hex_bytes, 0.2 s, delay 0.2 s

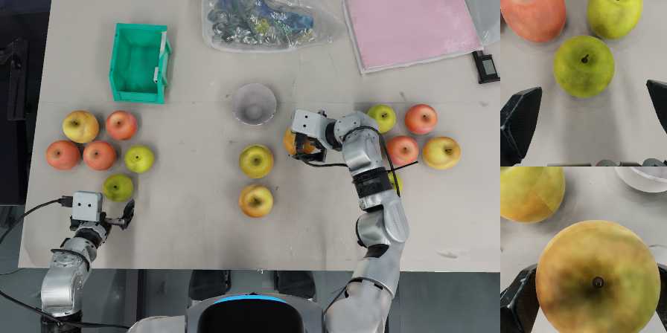R 101 799 215, -57 81 10, 23 4 97, 72. L -309 785 74, 9 71 70, 99 -3 -10, 82. Camera 852, -1 98 19, 100 1 0

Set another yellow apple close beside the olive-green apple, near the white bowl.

80E801800800800800456800800800800800800000
